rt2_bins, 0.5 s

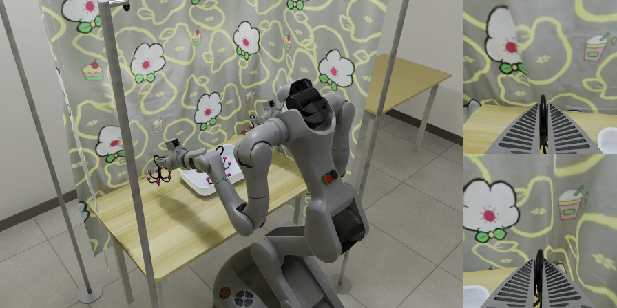R 546 -293 210, 89 -9 -44, -10 -99 0, 10. L 548 294 212, 89 9 -44, 9 -100 0, 9. Camera -831 1020 1286, 63 -53 -56, -64 -76 0

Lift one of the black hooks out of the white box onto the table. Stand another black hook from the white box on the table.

0 135 115 62 127 129 120 255 134 141 63 128 127 135 255
